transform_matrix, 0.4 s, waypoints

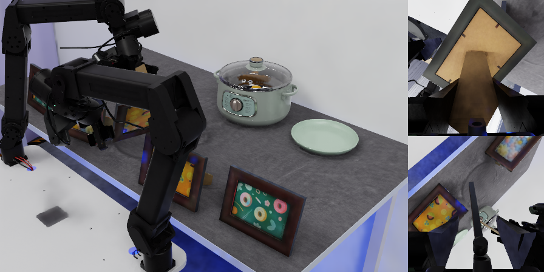R 89 -42 223, 70 34 -62, 25 70 67, 61. L 208 -32 254, -30 -70 -64, 88 6 -47, 52. Camera -496 -897 772, 63 59 -50, 68 -73 1
right matrix: -0.664 0.250 0.705 0.089 0.628 0.698 0.344 -0.042 -0.406 0.671 -0.620 0.223; gripper: 0.061
left matrix: -0.367 0.880 -0.300 0.208 0.708 0.055 -0.704 -0.032 -0.603 -0.471 -0.644 0.254; gripper: 0.052

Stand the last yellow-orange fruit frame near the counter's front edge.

right matrix: -0.674 0.266 0.689 0.088 0.643 0.672 0.369 -0.038 -0.365 0.692 -0.624 0.227; gripper: 0.062
left matrix: -0.363 0.892 -0.269 0.213 0.729 0.092 -0.679 -0.028 -0.581 -0.442 -0.683 0.248; gripper: 0.012
